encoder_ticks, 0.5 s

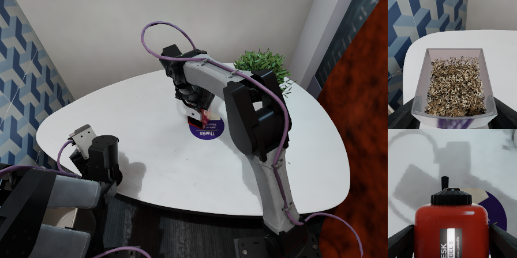R joints 28 125 104 -55 25 58, 455 -66 108, 40 -26 -88, -54 -84 0, 64. L joints -14 81 11 41 -46 -21, 305 280 97, 76 55 -34, 58 -81 -2, 57. Camera -107 -19 718, 59 -3 -81, -6 -100 -1
2366,3466,3232,1426,2331,2707,64,1890,2967,2171,2513,1524,1810,57

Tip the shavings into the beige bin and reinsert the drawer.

2368,3466,3229,1422,2327,2707,58,2068,2795,2229,1886,1294,1709,45
